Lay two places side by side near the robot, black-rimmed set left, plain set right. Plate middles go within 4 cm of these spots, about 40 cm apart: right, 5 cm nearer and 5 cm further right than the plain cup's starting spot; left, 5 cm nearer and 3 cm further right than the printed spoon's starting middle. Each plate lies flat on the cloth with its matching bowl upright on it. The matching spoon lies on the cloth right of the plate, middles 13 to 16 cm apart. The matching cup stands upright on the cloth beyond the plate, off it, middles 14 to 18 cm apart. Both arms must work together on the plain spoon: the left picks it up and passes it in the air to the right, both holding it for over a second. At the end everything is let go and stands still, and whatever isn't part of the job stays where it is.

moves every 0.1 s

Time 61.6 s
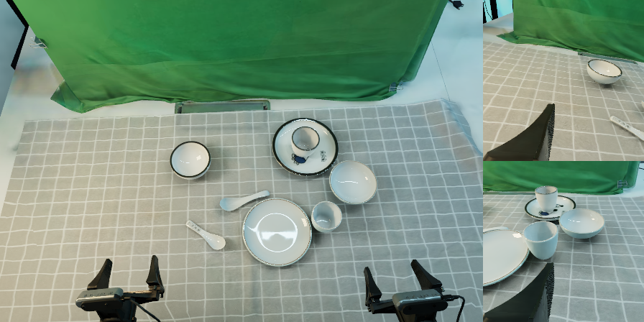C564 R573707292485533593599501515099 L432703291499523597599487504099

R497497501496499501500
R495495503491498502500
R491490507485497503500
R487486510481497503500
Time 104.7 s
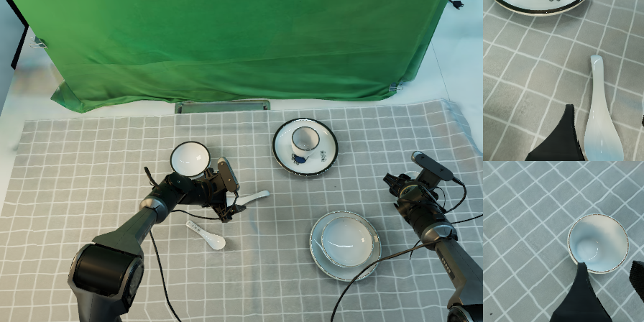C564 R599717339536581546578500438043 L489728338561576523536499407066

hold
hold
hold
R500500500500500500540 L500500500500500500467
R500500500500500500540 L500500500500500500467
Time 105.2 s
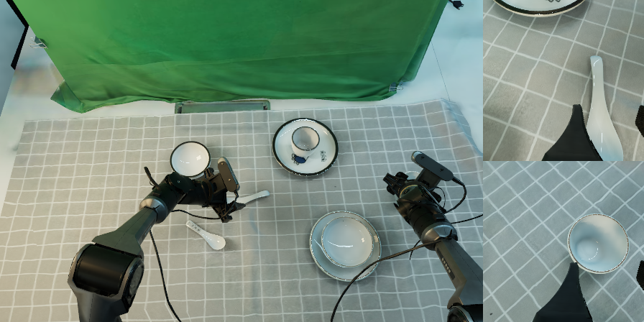C564 R599717339536581546578500438067 L490728338561576523536499407045

R500500500500500500540 L500500500500500500481
R500500500500500500522
R500500500500500500509
hold
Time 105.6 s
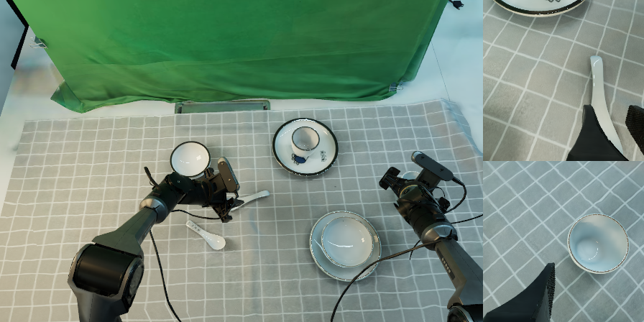C564 R599717339536581546578500438098 L490728338561576523536499407034

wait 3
L503505501500501500500
L505509501500502500500
R504508504 L508514501
R507516509499499501500 L508516502500502500500
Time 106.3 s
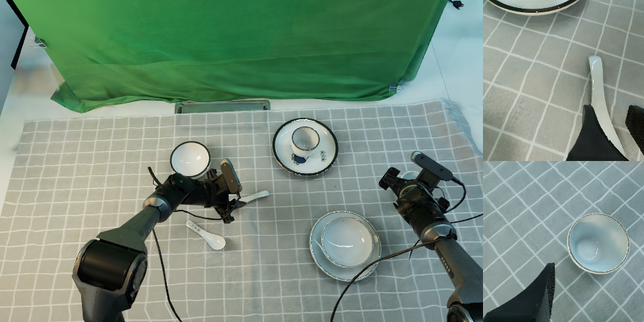C564 R599718339537581545578500438098 L492731338562576521534498406034

R510522512 L507516503
R511522514 L505514505
R509518513 L503512505
R506511509 L501507505
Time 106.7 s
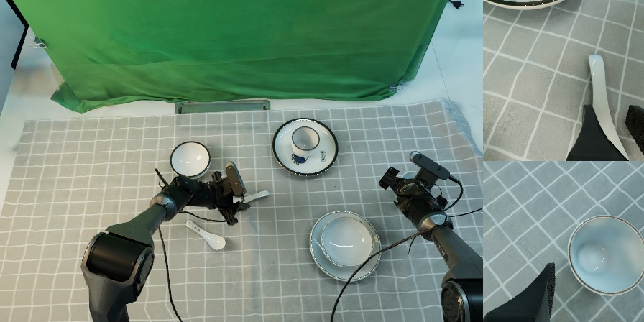C564 R602726342536582544579499438098 L494735338563576520532498405034

R505508508 L500506505
R505508507 L500506504
R505508507 L500506504
R505508506 L500506504
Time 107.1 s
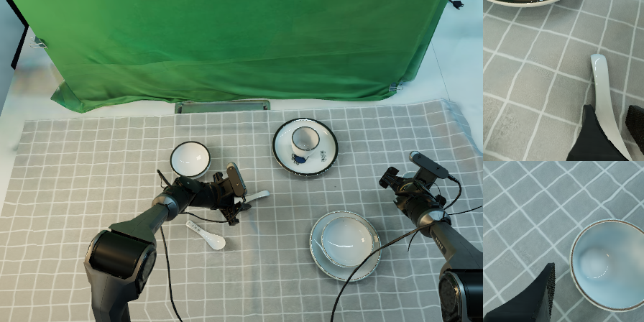C564 R603728344536582544579499438098 L494737338563575520532498405034

R505507506 L500506503
R505506506 L500506503
R504506506 L500505504
R503504504 L499504503
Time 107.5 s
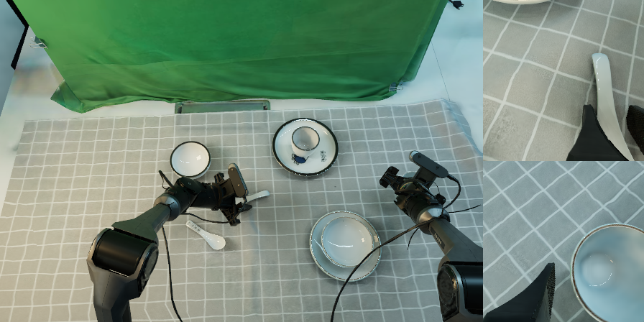C564 R604731345536582545579499438098 L495739338563575520532498405034

R502502503 L498503503
R502500502 L498502503
R502500502 L498501503
R502500501 L498501503
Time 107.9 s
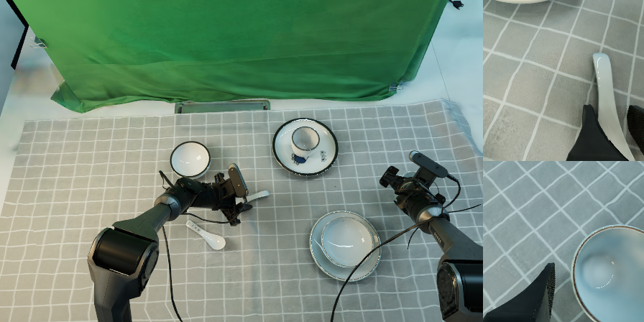C564 R604731346536582545579499438098 L495739339563575520532498405034

L498501503
L498501502
hold
hold
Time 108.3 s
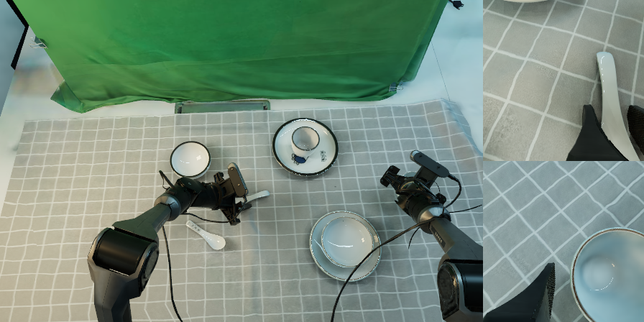C564 R605731346536582545579500438098 L495739339562576521533499406034

hold
hold
R500500500500500500460 L500500500500500500466
R500500500500500500460 L500500499500500500466
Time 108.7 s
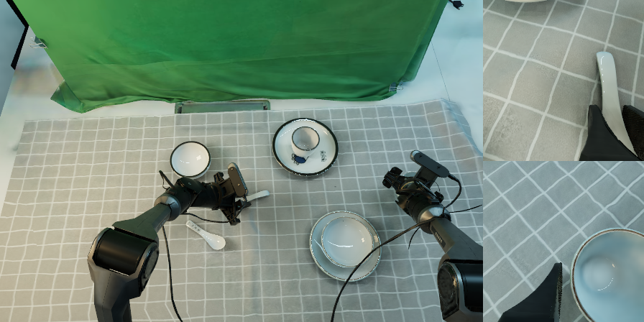C564 R605731346536582545579500438078 L495739339562576521533499406024

R500500500500500500460 L500500499500501500477
R500501500500500500460 L500500499500500500477
R500500500500500500460 L500500499500500500477
R500500500500500500460
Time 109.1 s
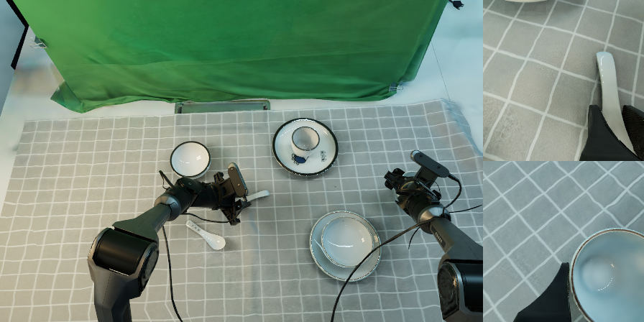C564 R605731346536582546579500438072 L495739339562576521533499406023

R500496499 L500495499
R500491499 L500491499
R500481499 L500481499
R500471500 L500472499
R500464500502501499490 L501466499
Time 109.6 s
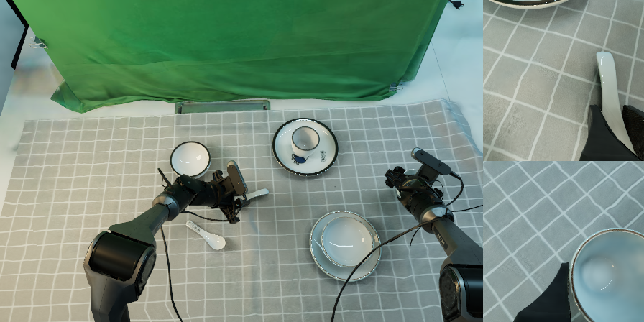C564 R604727346535582546579501439072 L494735339561576522534500406023

R501462499 L501464499
R501473499 L501474498
R499484499 L501485498
R499492499 L501492499
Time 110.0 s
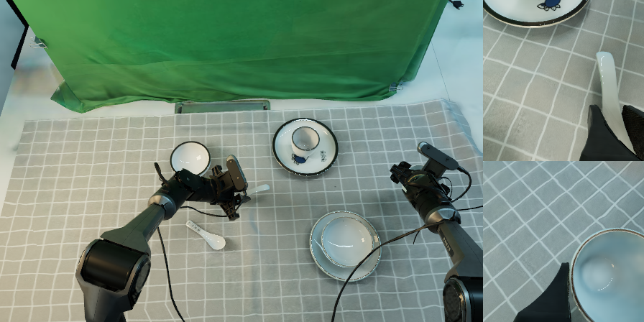C564 R605721346536581545579500438072 L494728339561576522534500406023

R499493500 L501494499
R499493500 L501494500
R499493500 L501494500
R499494500 L501495500
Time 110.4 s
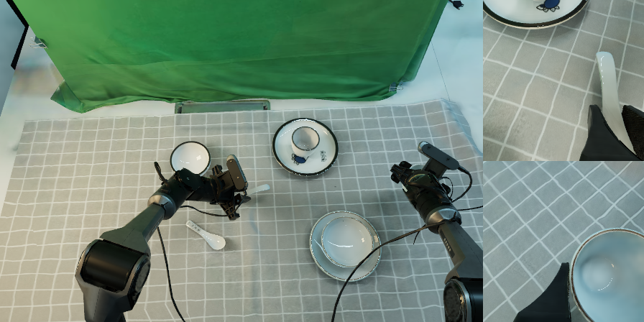C564 R605720346536581546578500438072 L495727339561576521533499406023

R499496501 L500497500
R499498501
hold
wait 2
R492501501500499500490
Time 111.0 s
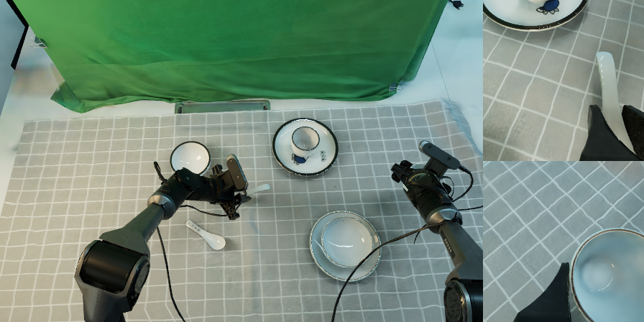C564 R605719346536581546578500438072 L495727339562576521533499406023

R484501502500498500490
R473502503500496500490
R467502504500494500490
R464503505500494500490
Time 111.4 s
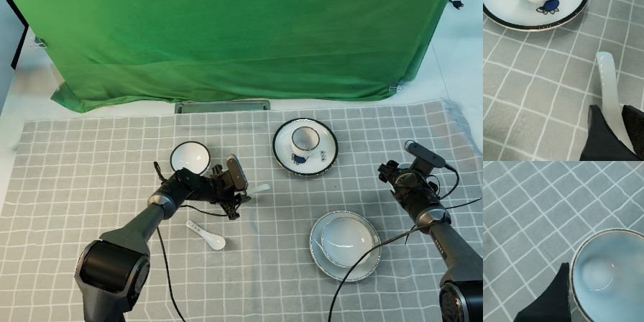C564 R597719347534582547581500441072 L495727339562576521533499406023

R463503504500493500490
R463503505500494499490
R463504505500493499490
R464505505499494499490
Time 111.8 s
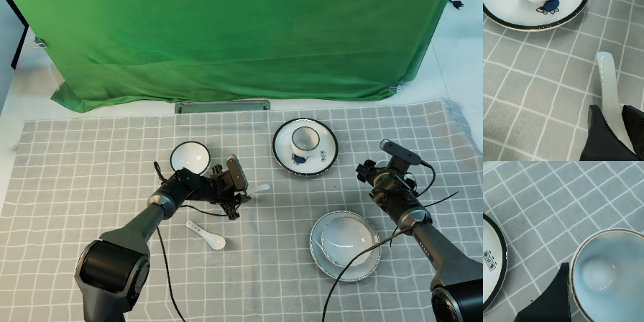C564 R583719348529581551586502449072 L495727339562576521533499406023

R464507505499494499490
R464507504499494499490
R464508504499494499490
R477506503499496499490
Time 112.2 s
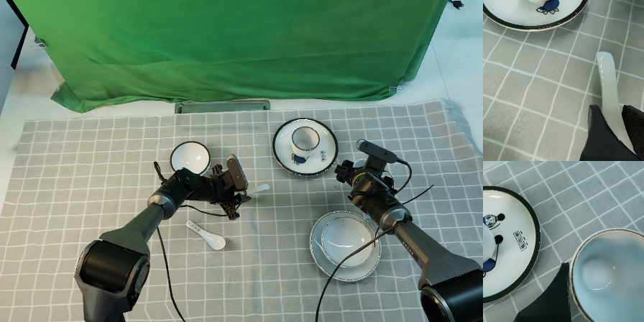C564 R569720350524581553590502457072 L495727339562576521533499406023

R482512503499496499490
R485516503499497498490
R486518503499497498490
R490519502
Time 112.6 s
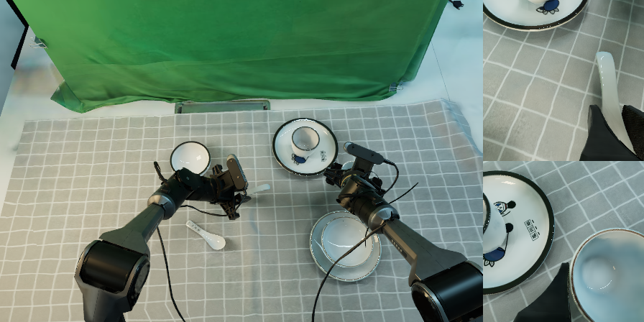C564 R564723350523582553591500459072 L495727339562576521533499406023

R495517502
R498516502
R500517501
R500518499
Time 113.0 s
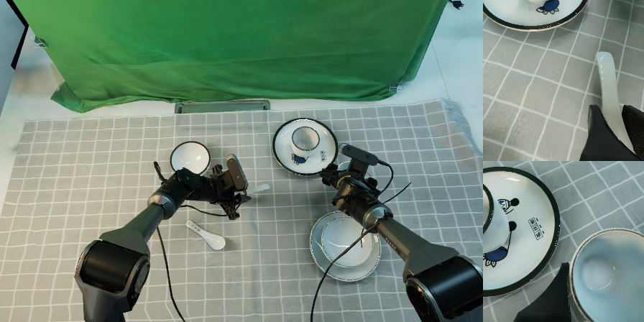C564 R563726351523581554591501459072 L495727339562576521533499406023

R501518498
R500518498
R500516498
R501513497
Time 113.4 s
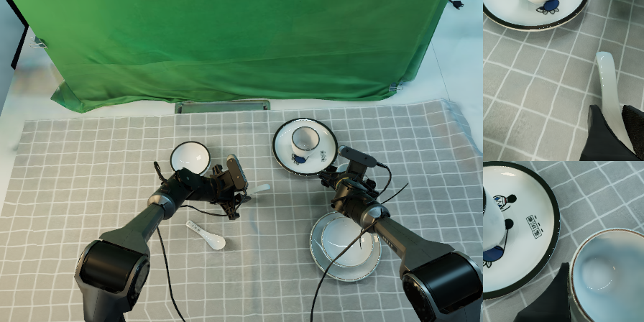C564 R563729351523581554591501459072 L495727339562576521533499406023

R501511497
R501509497
R500509497
R501509497
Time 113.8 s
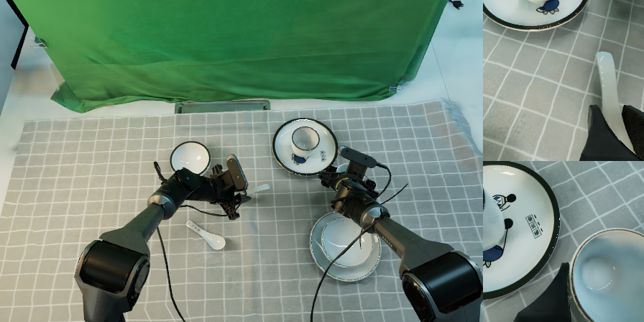C564 R563729351523581554591501459072 L495727339562576521533499406023

R501509497
R501507498
R500504499
R500502499
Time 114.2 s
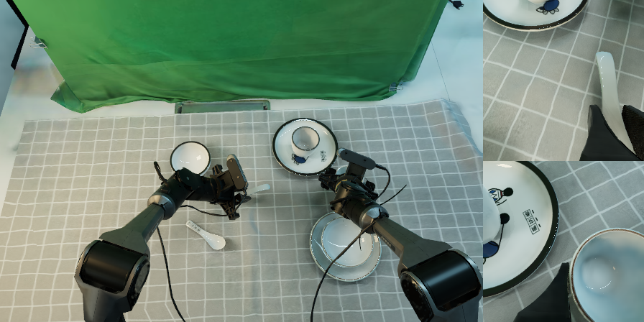C564 R563731351523581553592500460072 L495727339562576521533499406023

hold
hold
R500500498500500501523 L507498499501498501490
R499498497500500501523 L513497497502496502490
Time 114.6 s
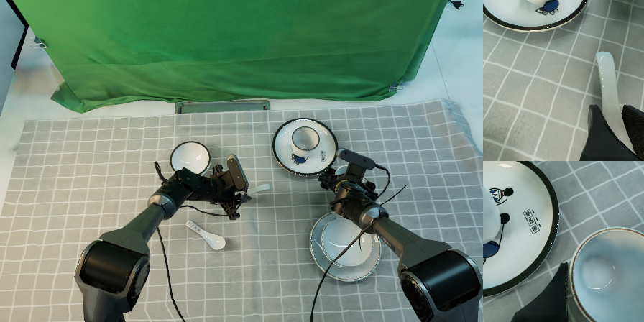C564 R563731351523581554592500460074 L495727339562576521533500406023

R497491492500500501519 L522495495504492503490
R496482489 L527496493505489503490
R494471485 L528496493506488504490
R494466481 L528496494506487504490
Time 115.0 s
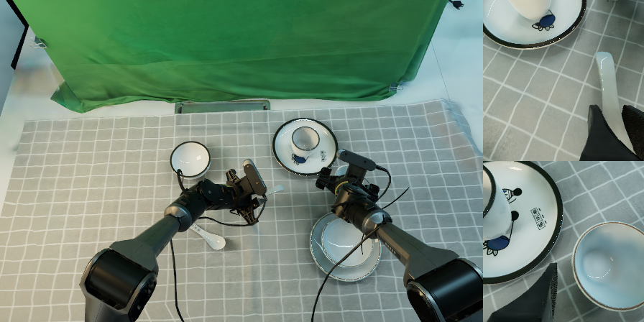C564 R561727349521581555592502461093 L504724336557576529540505409023

R495462482498503501500 L525495495506488503490
R495461484497504503500 L523495496506488503490
R489469489493506509500 L519495498505490502490
R483477492491508515500 L517495499505491501490
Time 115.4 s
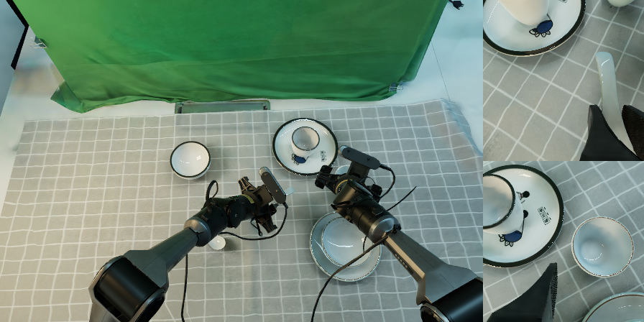C564 R557716343519584551591505458093 L512724333548578539550512414023

R479485494489509518500 L516493501505492500490
R479490494488510519500 L518491502505493500490
R479492494487510519500 L519491502506493500490
R478495494487510520500 L520493501505494500490
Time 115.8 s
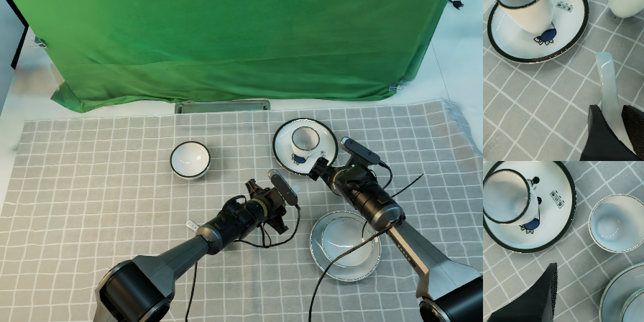C564 R551713342508591540584515448093 L516722333544577546556517419023

R478496494487510520500 L521496498505493500490
R479495495488509518500 L521497497504493501490
R484495496491506514500 L517498497503494500490
R488496497493504511500 L515498498503495500490
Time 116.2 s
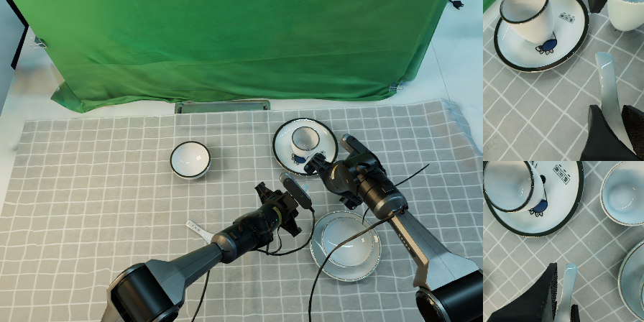C564 R544712339493596527574523437093 L522720332538575554562522425023

R490496498494503509500 L513500498502496501490
R491496499495503508500 L513500499502496501490
R492496499495503507500 L512500498502497501490
R492496498496503507500 L512500498502497500490
